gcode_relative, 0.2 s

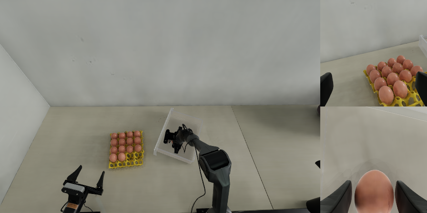R 413 -165 31, 29 12 -95, 94 -24 25, 50. L 182 254 215, 97 -21 -12, -22 -97 -13, 98. Camera -49 -26 968, 63 -4 -78, -3 -100 3

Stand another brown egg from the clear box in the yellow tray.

T1 G91 G1 X0.3 Y0.3 Z0.8 A6.8 B1.9 C0.6 S48.9
T2 G91 G1 X0.0 Y0.0 Z0.0 A0.0 B0.0 C0.0 S98.8
